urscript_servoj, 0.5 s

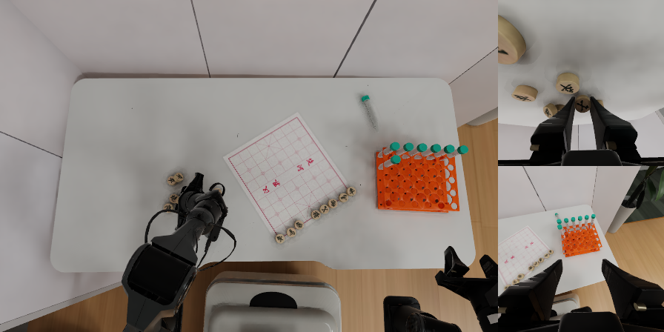R joints -19 24 -34 2 56 -2, 164 -351 272, 72 -17 -67, -24 -97 -2, 67. L joints -23 121 -52 45 44 48, 311 284 17, 14 50 -85, -95 31 3, 24. Camera 210 92 938, 22 0 -98, -1 -100 0
servoj([-0.3379, 0.4271, -0.6021, 0.0398, 0.9711, -0.0432]) # right
rq_move(83) # right
servoj([-0.4028, 2.1116, -0.9137, 0.7807, 0.7685, 0.8421]) # left
rq_move(193) # left

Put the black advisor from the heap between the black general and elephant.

rq_move(82) # right
servoj([-0.5306, 1.9328, -0.9410, 0.5946, 0.8320, 0.8261]) # left
rq_move(255) # left
